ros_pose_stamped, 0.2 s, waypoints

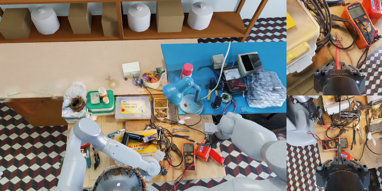R 313 -401 239, 2 10 -99, 98 -20 0, 10. L 235 -194 14, 11 -34 -93, -55 -80 23, 19. Camera -7 -47 1363, 49 -3 -87, -5 -100 1
right_pose: {position: {x: 0.3132, y: -0.4007, z: 0.2395}, orientation: {x: -0.774, y: -0.631, z: -0.042, w: 0.033}}
right_gripper: {position: 0.0097}
left_pose: {position: {x: 0.2355, y: -0.1939, z: 0.0144}, orientation: {x: 0.944, y: -0.276, z: 0.100, w: 0.151}}
left_gripper: {position: 0.0192}

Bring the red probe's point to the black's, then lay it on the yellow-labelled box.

right_pose: {position: {x: 0.3131, y: -0.4007, z: 0.2395}, orientation: {x: -0.774, y: -0.631, z: -0.043, w: 0.033}}
right_gripper: {position: 0.0000}
left_pose: {position: {x: 0.2336, y: -0.1945, z: 0.0103}, orientation: {x: 0.944, y: -0.278, z: 0.099, w: 0.151}}
left_gripper: {position: 0.0179}
